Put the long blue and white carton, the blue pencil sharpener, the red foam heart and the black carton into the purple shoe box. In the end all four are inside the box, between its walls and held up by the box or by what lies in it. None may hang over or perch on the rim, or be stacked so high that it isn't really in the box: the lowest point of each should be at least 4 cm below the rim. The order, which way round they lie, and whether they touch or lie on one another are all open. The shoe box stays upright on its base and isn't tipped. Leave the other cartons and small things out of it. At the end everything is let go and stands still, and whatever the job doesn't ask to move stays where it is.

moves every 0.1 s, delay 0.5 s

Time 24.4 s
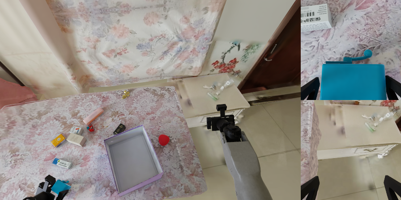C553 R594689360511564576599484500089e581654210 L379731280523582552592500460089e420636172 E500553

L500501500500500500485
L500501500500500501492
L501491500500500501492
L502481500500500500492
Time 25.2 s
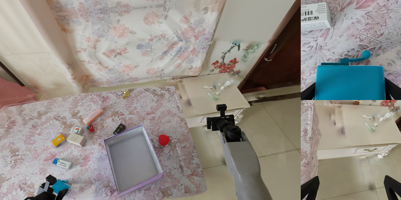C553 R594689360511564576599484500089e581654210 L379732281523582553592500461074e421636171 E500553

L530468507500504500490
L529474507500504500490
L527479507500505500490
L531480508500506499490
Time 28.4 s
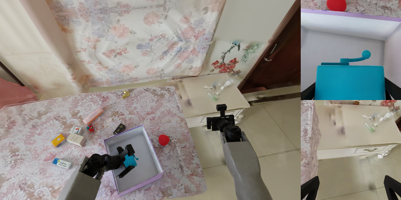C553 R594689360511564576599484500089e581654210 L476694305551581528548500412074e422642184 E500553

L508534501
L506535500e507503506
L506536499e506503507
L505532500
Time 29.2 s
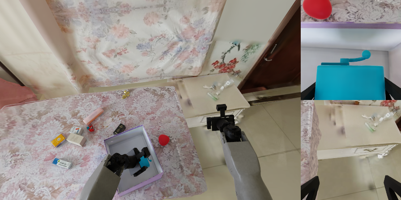C553 R594689360511564576599484500089e581654210 L491716306552582522540499408074e429647193 E500553

L502512499
L502509500
L500508502
L501507503
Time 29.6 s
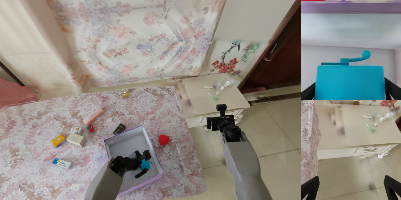C553 R594689360511564576599484500089e581654210 L491723308552582523541500409074e431648195 E500553

L501506502
L502506501
L502507500
L502504501
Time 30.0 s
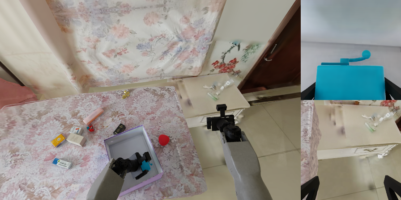C553 R594689360511564576599484500089e581654210 L491728307552582523541499409074e433649196 E500553

L501502501500501500517
L501502501500501500517
L501502501501501501514
hold
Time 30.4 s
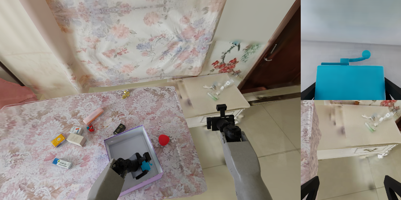C553 R594689360511564576599484500089e581654210 L491731307552582523541500409074e433649197 E500553

hold
hold
hold
hold
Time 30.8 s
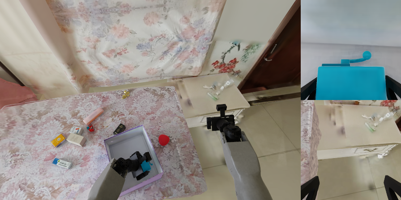C553 R594689360511564576599484500089e581654210 L491731308552582523540500408089e434649197 E500553

L499490500
L500481500
L499465502
L496455502
L492449504
L489448508
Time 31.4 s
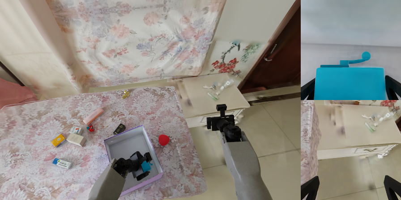C553 R594689360511564576599484500089e581654210 L492731308552582523540501408089e433649197 E500553

L486456514499498500496
L483463519498497500500
L480475525497496501494
L477482529497495502500
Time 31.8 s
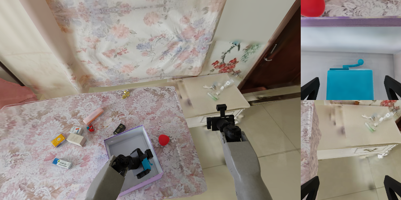C553 R594689360511564576599484500089e581654210 L492715308552582523539501408089e430648196 E500553

L476487531496494502495
L476490531494493501500
L475492531493492501495
L474492532494491502500
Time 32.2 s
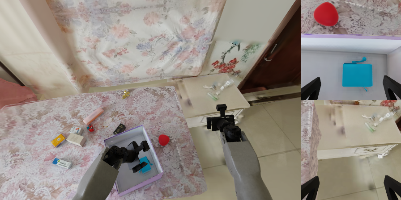C553 R594689360511564576599484500089e581654210 L487701314551583521542497409084e425647200 E500553

L475493532494492502500
L475494532494492502500
L474496532494492502500e505500531
L474495532494492502500e507500531
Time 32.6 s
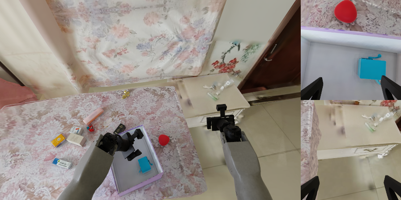C553 R594689360511564576599484500089e581654210 L480697325548586519550491414078e424647210 E500553

L476497533494491502500
L481498531494492500500
L479501531494492501500
L478503530493492501500
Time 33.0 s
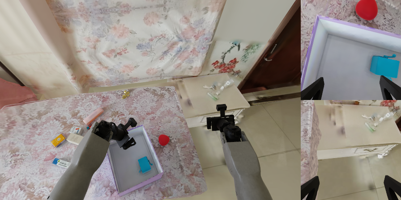C553 R594689360511564576599484500089e581654210 L472696334544588516558486420077e423647220 E500553

L478505530493492501500e512497534
L478507530494492502500e519498533
L482513528494491501500
L487517524493492500500
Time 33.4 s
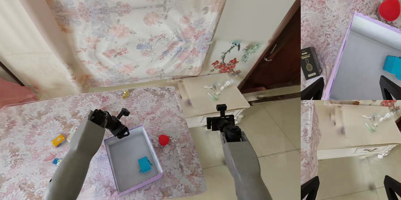C553 R594689360511564576599484500089e581654210 L462696346540591513567481428077e425646232 E500553

L487522521494493500500
L488522519495493500500
L494514513497496499500
L497512509498497499500e519499515
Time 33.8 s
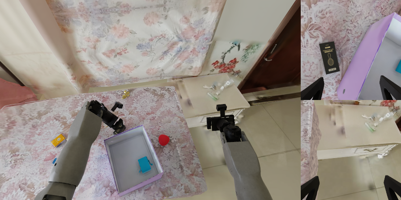C553 R594689360511564576599484500089e581654210 L452699357535593509575478438077e429645244 E500553

L498513508e521500513
L502515506
L507512504499500499500
L503508503
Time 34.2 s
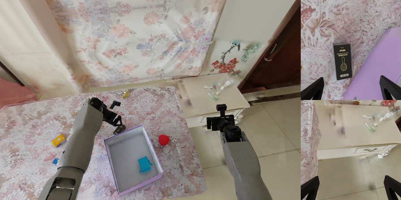C553 R594689360511564576599484500089e581654210 L447709365534594504581473448077e435643255 E500553

L501506503e513499508
L502506503499499499500e516500507
L505508502
L508507502
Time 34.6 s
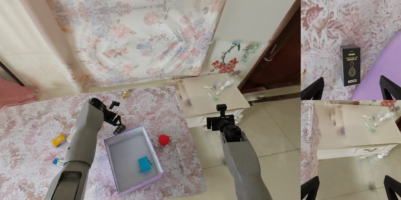C553 R594689360511564576599484500089e581654210 L445714367534594504582473449077e441642259 E500553

L505506501
L502504501
L502501500e509501502
Le509501501
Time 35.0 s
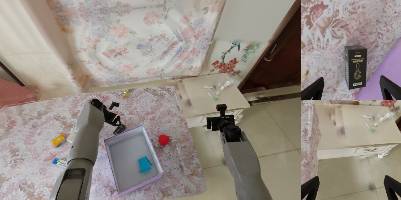C553 R594689360511564576599484500089e581654210 L445717368533594504583473451077e444642261 E500553

L503499501
L505499501
L503499501
L502499501
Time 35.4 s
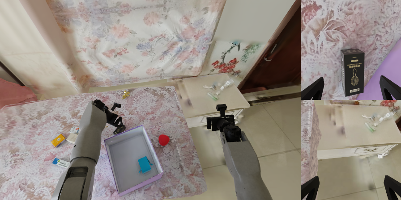C553 R594689360511564576599484500089e581654210 L445719368533594503582473450077e446642262 E500553

L502499501
L502499501
L502499501
hold
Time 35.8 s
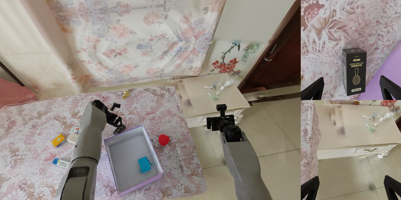C553 R594689360511564576599484500089e581654210 L445718368533594504583473451077e448642263 E500553

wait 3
L503507499
L507514498501499500500
L510520497
L511519497500499500500
L508518497e516499505
L504512499500499500500e514499505
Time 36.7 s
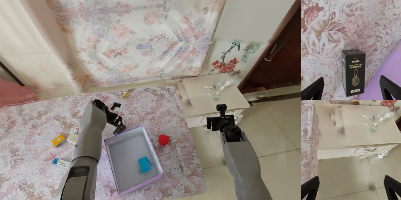C553 R594689360511564576599484500089e581654210 L446719368534594504582473450077e449642263 E500553

L505509500
L505507501
L503507502
L501505501
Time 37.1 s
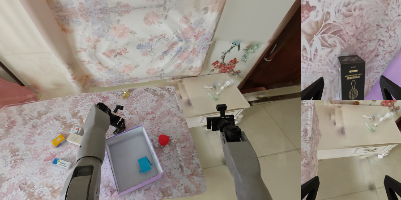C553 R594689360511564576599484500089e581654210 L449725368533594505583473451077e452642264 E500553

L501506500500499500493
L501507500500499500493e508498505
L501505500500500500489e508498505
L503502501500500500486
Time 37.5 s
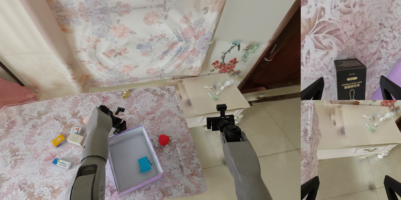C553 R594689360511564576599484500089e581654210 L450730367533594505583473451077e455642265 E500553

L503501502500500500486
L500501501500500500486
L499500500500500500486
L498500500500500500486
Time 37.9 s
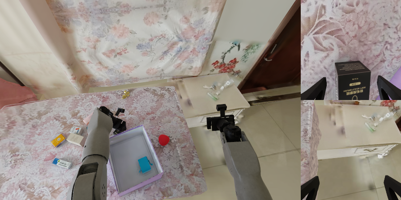C553 R594689360511564576599484500089e581654210 L450732367533594505584473453067e457641266 E500553

L498500500500500500486
L498501499500500501486
L498501499500500501486
L497500499500500501493
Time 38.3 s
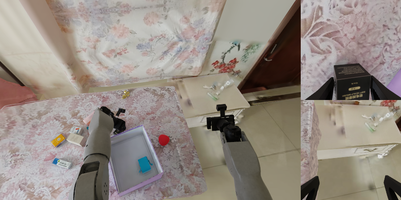C553 R594689360511564576599484500089e581654210 L451732367534594505583473452045e458641267 E500553

L497500500500500500493
L498500500500500500493
L497500500
L498501499
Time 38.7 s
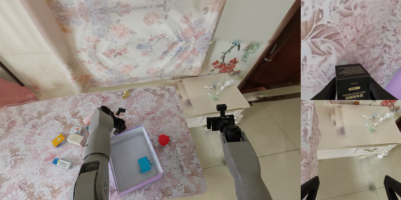C553 R594689360511564576599484500089e581654210 L451732368534594505583473452041e458640267 E500553

L497501499
L497500499
L497500500
L497490500
L498480500
L497465499501502501490
L496455499501504501490
L492449500502507501490
L489449499502510502490e484503490
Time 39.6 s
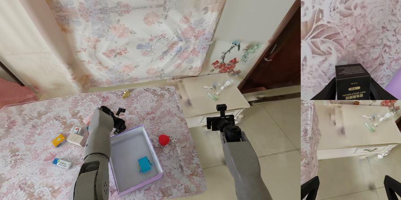C553 R594689360511564576599484500089e581654210 L452732368534594505583472452041e458641267 E500553

L490449495503512502490e482503489
L496448494503513501490
L502460484502512500490
L502474475502510502490
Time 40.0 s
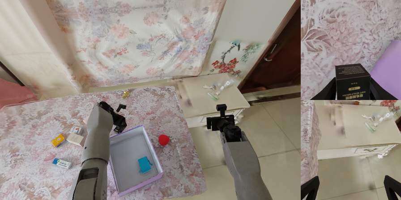C553 R594689360511564576599484500089e581654210 L455716366537593502579470447041e455643261 E500553

L505489467501509502490
L510497462500509501490
L510502463500508501490e483508466
L509503463500508501490e480506466
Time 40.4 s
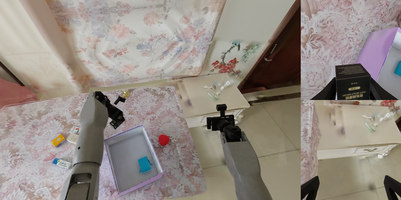C553 R594689360511564576599484500089e581654210 L455694365538593500568472433041e449645256 E500553

L507505464500507502490
L505506466500507503490
L509509464500507502490
L512510464499507502490e481500471
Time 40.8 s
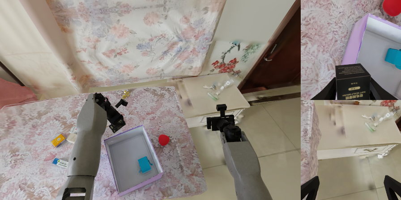C553 R594689360511564576599484500089e581654210 L459692353537593497561473425041e445648248 E500553

L511511464499507502490e477498472
L506511464498507502490
L502509468500506503490
L508510466499506502490
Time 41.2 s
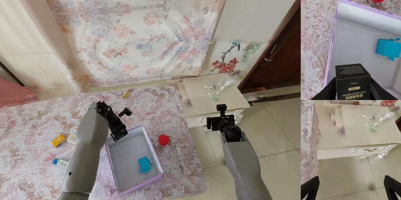C553 R594689360511564576599484500089e581654210 L464693339535593493552474419041e439650235 E500553

L512511464499506502490e482496475
L511512464499505502490e480495475
L504512464499503502490
L501512467500501502490
